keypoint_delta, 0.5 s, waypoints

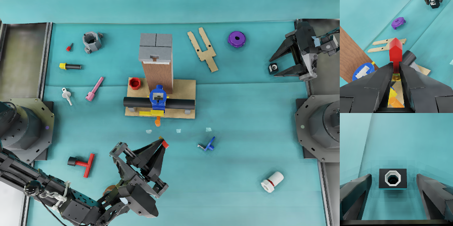R 321 758 358, -69 71 -12, -17 0 99, 47. L -33 613 90, 64 13 76, 62 49 -61, 5. Camera 784, -2 96 26, 100 2 0

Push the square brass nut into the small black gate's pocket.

R501503498498500503500502494 L500500500497498502503503496
